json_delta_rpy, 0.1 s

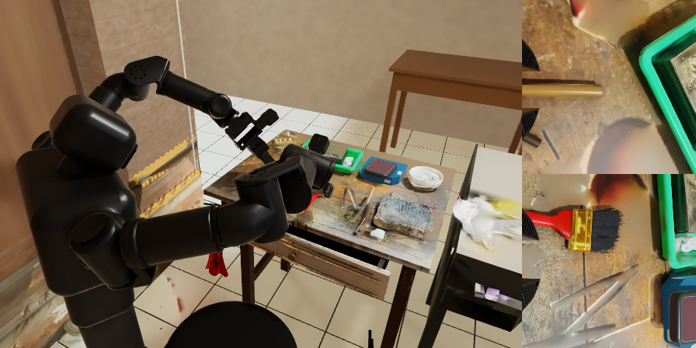R 664 -112 78, 64 27 -72, 39 -92 0, 32. L 653 146 55, 55 -2 -83, -5 -100 -1, 31. Camera -58 -822 765, 48 70 -53, 82 -57 0

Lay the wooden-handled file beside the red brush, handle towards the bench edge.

{"left": {"position": {"x": 3.4, "y": 0.4, "z": -5.0}, "grip": 0.32}}
